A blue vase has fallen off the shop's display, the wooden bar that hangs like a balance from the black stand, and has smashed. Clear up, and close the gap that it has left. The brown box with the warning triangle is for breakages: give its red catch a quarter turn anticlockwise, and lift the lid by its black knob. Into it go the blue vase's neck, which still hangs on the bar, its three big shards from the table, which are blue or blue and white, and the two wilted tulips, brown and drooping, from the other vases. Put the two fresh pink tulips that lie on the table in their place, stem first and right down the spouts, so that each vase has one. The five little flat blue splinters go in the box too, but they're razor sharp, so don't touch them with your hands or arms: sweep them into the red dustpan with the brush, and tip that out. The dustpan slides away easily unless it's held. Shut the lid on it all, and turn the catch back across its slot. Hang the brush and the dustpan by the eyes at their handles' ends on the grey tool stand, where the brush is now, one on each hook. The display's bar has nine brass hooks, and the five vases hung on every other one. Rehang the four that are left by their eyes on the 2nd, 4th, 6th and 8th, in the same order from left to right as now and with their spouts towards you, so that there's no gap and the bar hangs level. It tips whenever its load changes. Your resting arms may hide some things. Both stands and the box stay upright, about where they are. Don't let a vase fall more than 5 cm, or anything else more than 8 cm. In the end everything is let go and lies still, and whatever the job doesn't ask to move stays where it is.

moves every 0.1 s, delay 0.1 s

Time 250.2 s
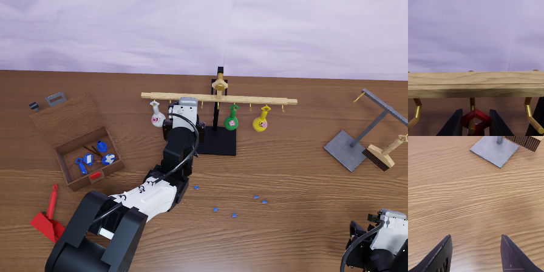C561 R592669286517562577598500478037 L495664364508513599600501492024

L499496493500500499500
L499497493
L500499495
L500499495500501500500
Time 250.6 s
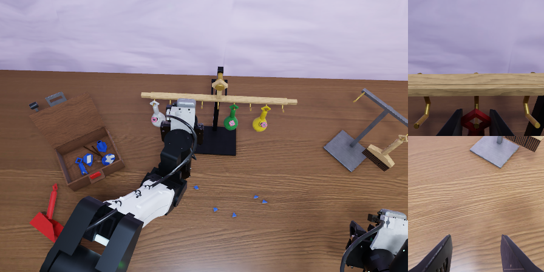C561 R592669286517562577598500478037 L494662362508512599600501492024

L500499494
L500500494
L500497495
L501497494
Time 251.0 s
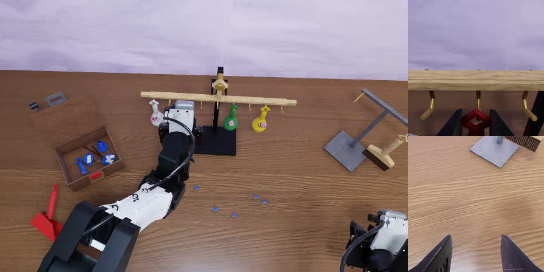C561 R592669286517562577598500478037 L494661360508512599600500492024

L501499495500501500500
L502501496
L503503499
L503503499
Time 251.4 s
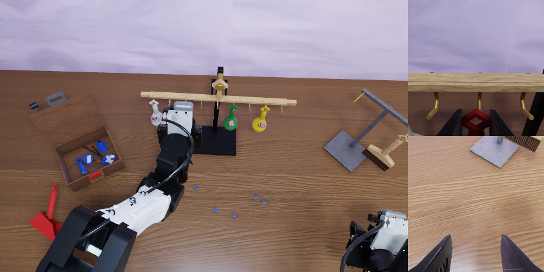C561 R592669286517562577598500478037 L493660359508511599600500492024

L503503500
L503503500
L502502500
L501502500
L501503500
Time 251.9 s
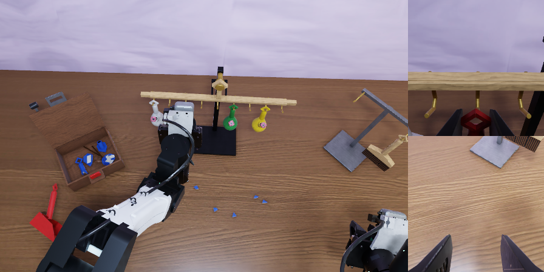C561 R592669286517562577598500478037 L494660359509512599600500491024

L500502500
L500502500
L500502500
L500502500
L500502500
L500502500
L500502500
L500502500
L500502500
L500502500
L500502500
L500502500
L500502500
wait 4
L501498494499499500500
L502495487
L510492483498498500500
L515486484
L520483489501497498500
L519486494501497498500
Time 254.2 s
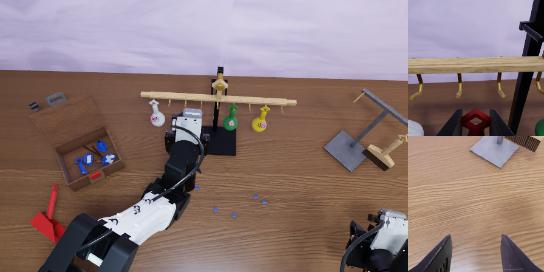C561 R592669286517562577598500478037 L500661353510515598599503490024

L513486498502496498500
L506486506502496497500
L500491512502495497500
L498494512501496497500
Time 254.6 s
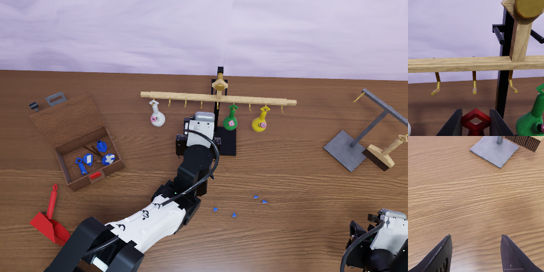C561 R592669286517562577598500478037 L504659352509514599600503490024

L499499512501497498500
L499500512
L499498513501498498500
L498496514502498497500
